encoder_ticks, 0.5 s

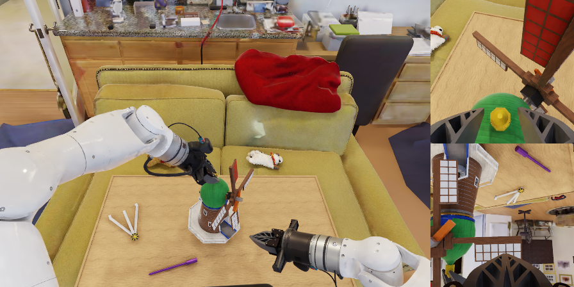R joints -12 14 -15 -132 -117 -2 -25, 352 -122 283, 48 77 -43, -85 53 0, 0. L joints -30 -66 47 -75 -94 15 -45, 539 -18 315, 13 -63 -76, -98 -21 1, 29. Camera -36 18 979, 73 -5 -68, -5 -100 2
1910,2203,1879,541,713,2023,1768,0,1705,1299,2586,1199,983,2219,1540,29

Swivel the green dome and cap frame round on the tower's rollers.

1910,2203,1879,541,713,2023,1768,0,1712,1293,2585,1204,981,2217,1545,12
